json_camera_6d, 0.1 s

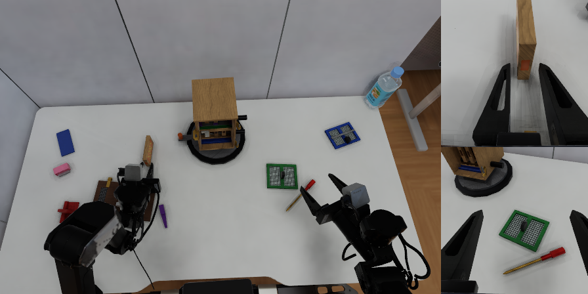R 241 93 729, -43 -67 60, 90 -34 27, 83. L -228 61 920, 4 -71 70, 100 3 -3, 28. Camera 879, -1 -42 -91
{"right": {"position": [0.241, 0.093, 0.729], "rotation": [-0.027, -0.657, -0.754, 0.902, -0.341, 0.266], "gripper": 0.083}, "left": {"position": [-0.228, 0.061, 0.920], "rotation": [-0.001, -0.703, -0.711, 0.999, 0.027, -0.028], "gripper": 0.028}}

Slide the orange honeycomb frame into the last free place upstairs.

{"right": {"position": [0.241, 0.093, 0.729], "rotation": [-0.027, -0.657, -0.753, 0.902, -0.341, 0.266], "gripper": 0.083}, "left": {"position": [-0.228, 0.055, 0.930], "rotation": [-0.002, -0.700, -0.714, 0.999, 0.027, -0.029], "gripper": 0.024}}
